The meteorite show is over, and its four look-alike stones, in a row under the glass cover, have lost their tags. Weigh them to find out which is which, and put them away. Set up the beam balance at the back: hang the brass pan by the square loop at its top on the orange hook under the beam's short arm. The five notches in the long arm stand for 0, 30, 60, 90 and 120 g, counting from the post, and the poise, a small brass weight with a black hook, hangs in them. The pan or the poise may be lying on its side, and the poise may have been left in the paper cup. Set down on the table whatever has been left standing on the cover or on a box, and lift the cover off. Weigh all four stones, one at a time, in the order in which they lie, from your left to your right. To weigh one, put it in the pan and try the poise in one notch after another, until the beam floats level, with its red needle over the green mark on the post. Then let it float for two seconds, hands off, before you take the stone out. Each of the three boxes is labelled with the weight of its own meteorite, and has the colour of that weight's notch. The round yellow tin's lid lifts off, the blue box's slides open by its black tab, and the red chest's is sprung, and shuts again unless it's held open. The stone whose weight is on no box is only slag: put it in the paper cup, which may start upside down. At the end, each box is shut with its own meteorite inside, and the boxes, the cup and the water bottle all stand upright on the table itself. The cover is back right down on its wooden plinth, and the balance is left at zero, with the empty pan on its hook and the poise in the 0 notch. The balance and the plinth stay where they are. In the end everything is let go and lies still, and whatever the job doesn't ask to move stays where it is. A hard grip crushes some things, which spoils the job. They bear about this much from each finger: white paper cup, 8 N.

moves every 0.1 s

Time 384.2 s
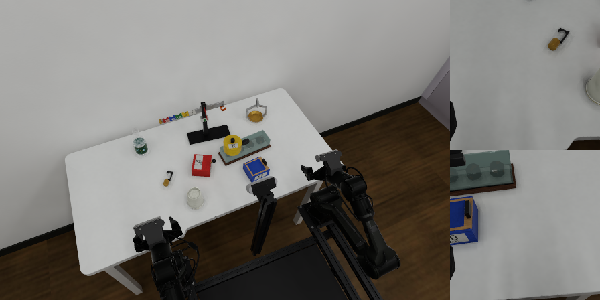C554 R582739406480559579597499526096 L444735341470557577593497538097

R495489505497496497500 L499495510496503501460
R489477510495492495500 L498490520491506501460
R483469517493489493500 L496486531488508501460
R479467522493487492500 L496482538489509502476
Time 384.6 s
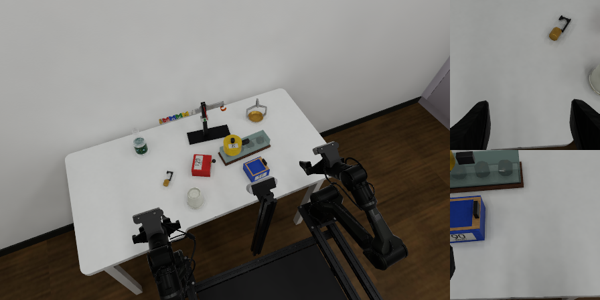C554 R579733409477565573594497533096 L442734346473566570594503533047

R478470524493488492500 L496483540491510502489
R476474527494488492500 L496488542491510501500
R474479529494490493500 L495492544491510500500
R472481531494489493500 L494495546491510500500
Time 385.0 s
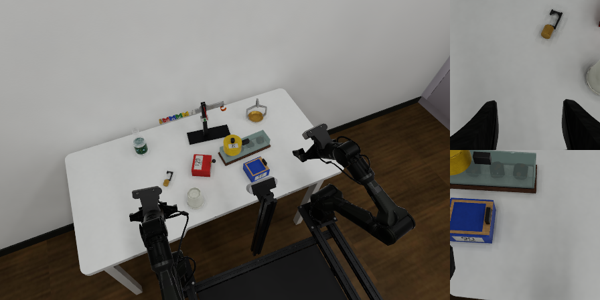C554 R571725417475573564589491545096 L440731358480575563597507523041

R479487522496490496500 L496495533495507501500
R476490521497490496500 L497499533496507501500
R473493524496491495500 L496503537495507500500
R467493529495489494500 L493506543493508500500
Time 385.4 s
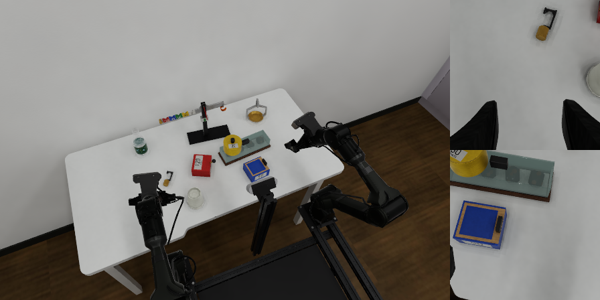C554 R563722424472578556583490555096 L438732368484581557599509515041

R477495522497493496500 L496503533495506500500
R477498522497493496500 L496505532496506500500
R472501523496491495500 L496510535495506499500
R465503528496490494500 L495514541494508499500
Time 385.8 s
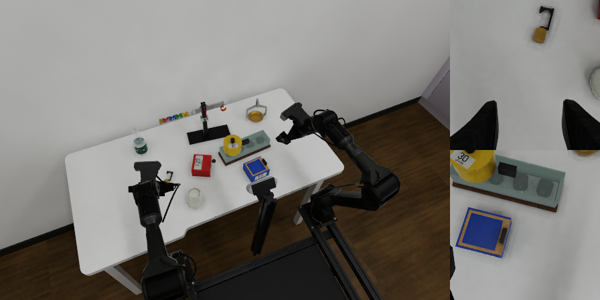C554 R555722432472582550578488562096 L436736377488586550599509508041

R474503520497492496500 L497510531497506499500
R474506518497493496500 L497512530497505499500
R471509520497492496500 L497515532496505499500
R465510523496490495500 L496521537495506499500
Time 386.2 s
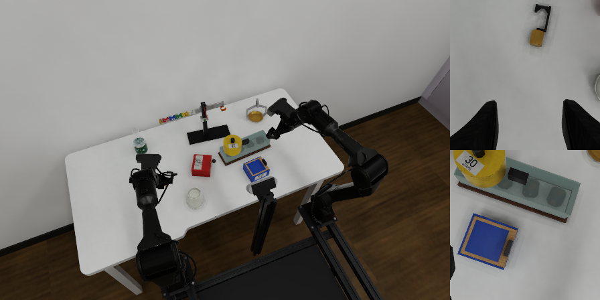C554 R545726438473586543572488569096 L434742386492590544600508501040

R474508517498492497500 L498514528497505500500
R473511515497493497500 L499517527497505499500
R470514515497492497500 L499521529497505499500
R464518519496491496500 L498527533496506499500
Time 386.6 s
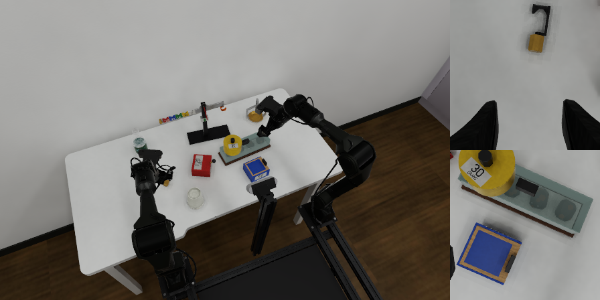C554 R537730444474589537565488575096 L433749393495592538600507496040

R474514514497493497500 L499519525497505499500
R474516512497493497500 L500520523497505499500
R471519511497493497500 L500524524497505499500
R466524513496491496500 L500532527496505498500
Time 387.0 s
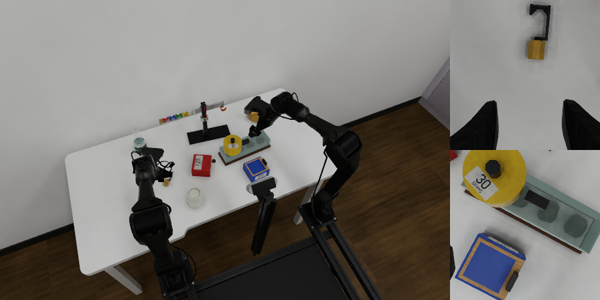C554 R528737448476592531559488580096 L432758399498595532599505490040

R475518509497493498500 L501523521498504499500
R476520508498494498500 L502524519498504499500
R473523508497493497500 L502527519497504499500
R468529509497492497500 L502534521496505498500
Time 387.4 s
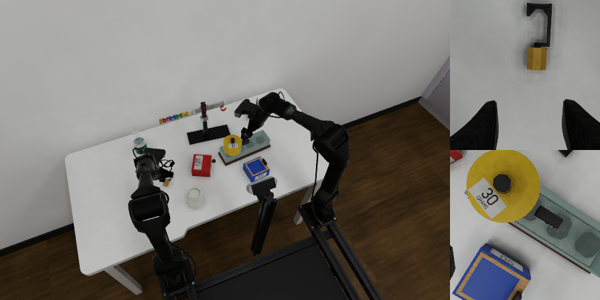C554 R521745451478594526553489584096 L431767403501597526599503486040

R477521506498494497500 L502525517498504499500
R479522504498494498500 L502519513499503499500
R480522504497495498500 L502513511
R479524504497494498500 L503513511500502499500
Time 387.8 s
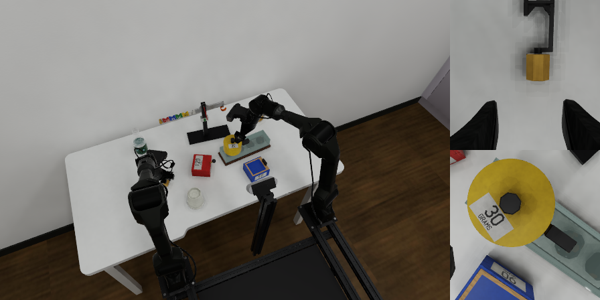C554 R514753452480596522548490587096 L431775405502597523599502483040

R481523502497495498500 L503512510
R484517501498496499500 L503509509500501499500
R487513501499496499500 L503504508
R489511501499497499500 L503501508
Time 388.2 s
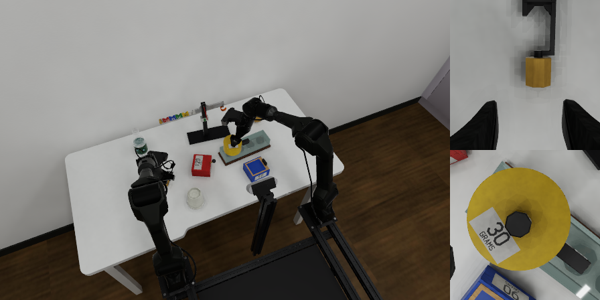C554 R510759453482597518545492589096 L431777406503598521598501482040

R491509500 L503499507
R492509500 L503499506
R493508500499498500500 L503499506
R493508501 L502499506
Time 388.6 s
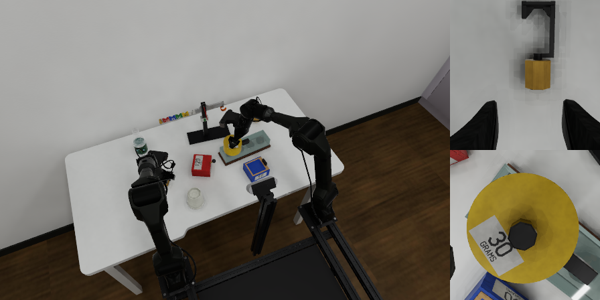C554 R509762453482597517544492590096 L432777407503598521598501482040

R493508500499497500500 L502499505
R493506500 L501500503
R494503500
R495501500
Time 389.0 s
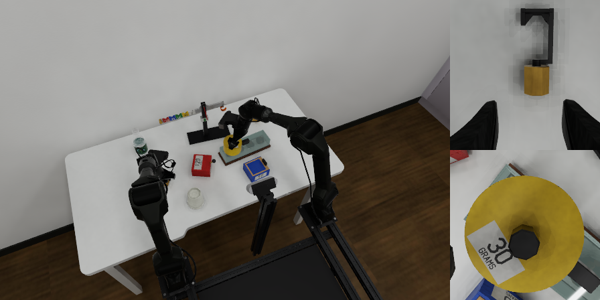C554 R508764453483597516542493590096 L432777408504597522598500482040

R496500500
R496500499
R497500499
R498500500
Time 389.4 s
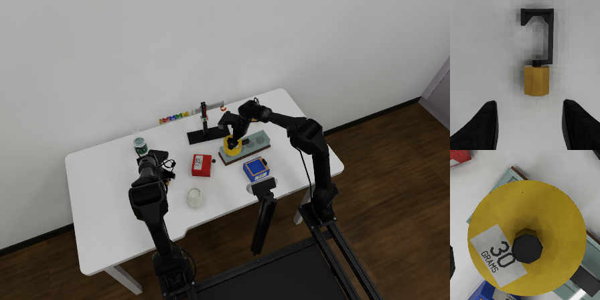C554 R507764453482597516542493591096 L432777408504597522598500482040

hold
hold
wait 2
R499510500 L502510503500501500500
R497518500 L504519506
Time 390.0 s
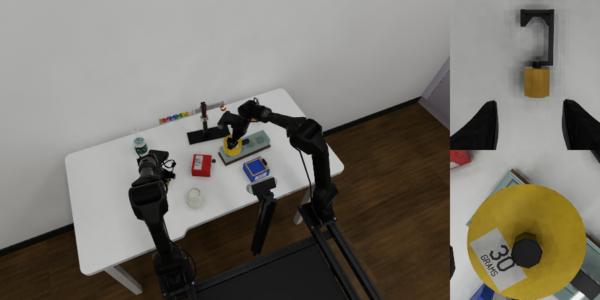C554 R507765453481597516541493591096 L432779408504597522598501481040

R497521500 L505521506499502500500
R498522499 L504520505
R499518498 L503517503
R500515498 L502514504
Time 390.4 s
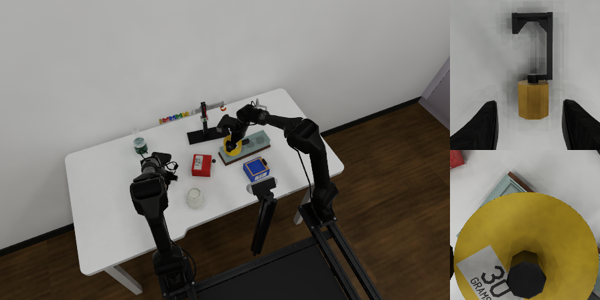C554 R506770454481597517542493591096 L433785410504598521598500480040

R500513498 L502511503500500499500
R500510498499500498500 L502508502
R501510498 L501507502
R501509498 L501507502
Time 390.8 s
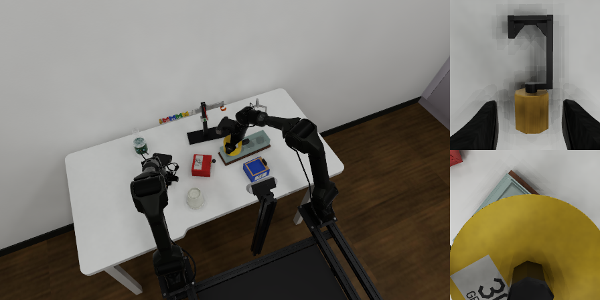C554 R505774453482597516541493591096 L434788411505598521598499480040

R500509499 L501507502
R500509500 L501508502
R500507499 L501505501
R501505499 L500503501
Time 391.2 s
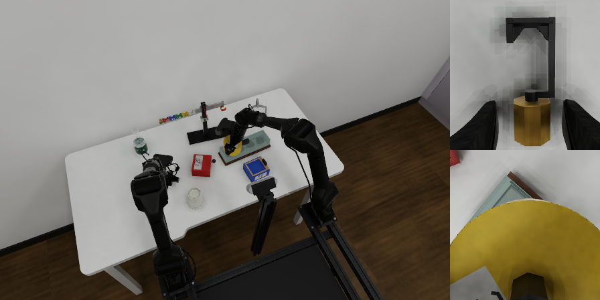C554 R504775454482597516541493591096 L434791411505598521598499480040

R502503499
R503503499
R503502499
R503502499
R503502498500501499480
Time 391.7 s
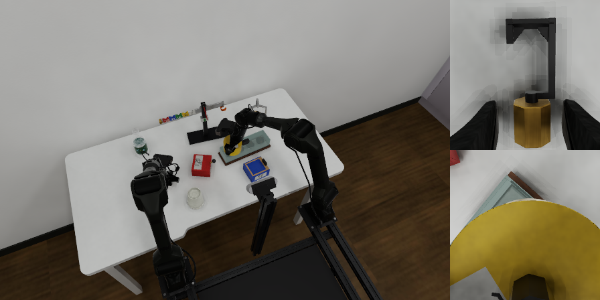C554 R505776453482597516541493591092 L434791411505598521598499480040

R502502499500500499480
R501501499500500500489
R501500500500500500493
R501500500500500500493
R501500500500500500493
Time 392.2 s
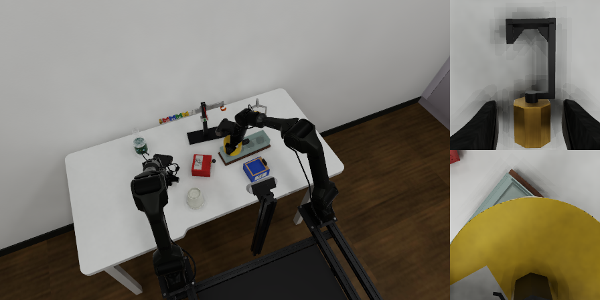C554 R505776453482597515541493591084 L434791411505598521598499480040

L500500500500501500473
L500500500500501500473
L500500500500500500485
L500500499500500500490
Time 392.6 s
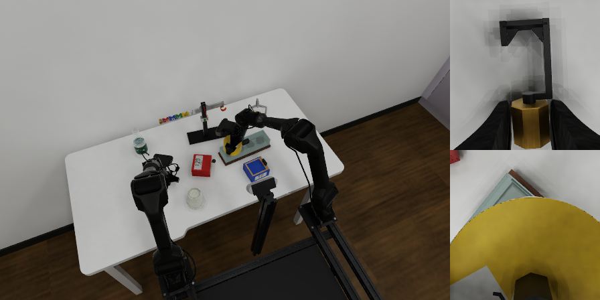C554 R505776453482597516541493591084 L434791411505598521598499479024

L500500500500500500490
L500500500500500500490
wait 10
R500488499 L500493499
R500477499 L500486499
R496473486501500501490 L500482499
R490469475503501503490 L500479500
R485471475505501504504 L499481500
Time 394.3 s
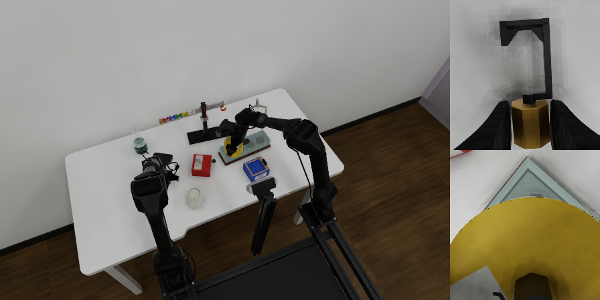C554 R505772447484598514541494591084 L434788411506598521598499479024

R487481469504500504500 L499486500
R490489466503500504490 L499491499
R493493462503501504490 L499493499
R492492473503501504504 L499493499
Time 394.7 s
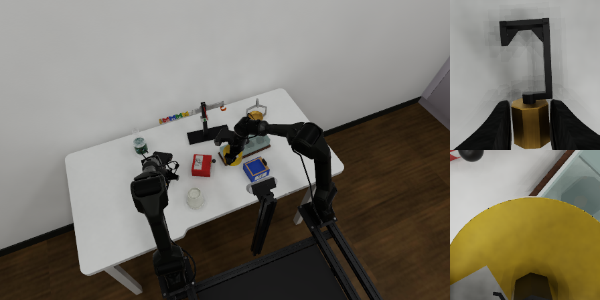C554 R505771435485598514541493591084 L434786411506598521598499479024

R493494474503501504500 L499493499
R495497472503500504490 L499494500
R497500465503500504490 L499496500
R495497474503500504504
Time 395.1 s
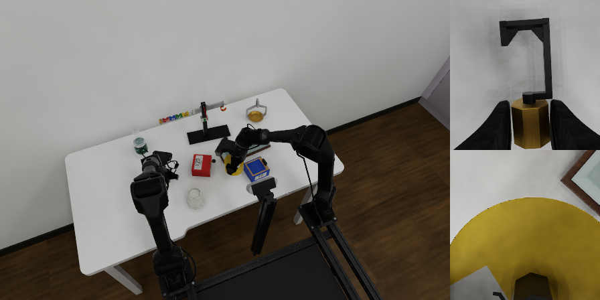C554 R506774424486598515541492591084 L434785411505598521598499479024

R494500475502500505500
R494503473502500505490
R496507467502500504490
R494503475502500504504
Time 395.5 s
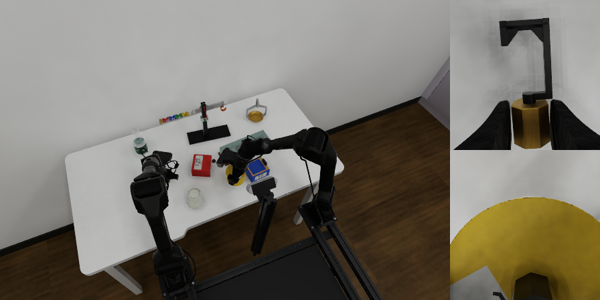C554 R507778413486598515541492591084 L434785411505598521598499479024

R486507480502500504500
R480510484501500505490
R478513484501500505490
R481514486501499503504
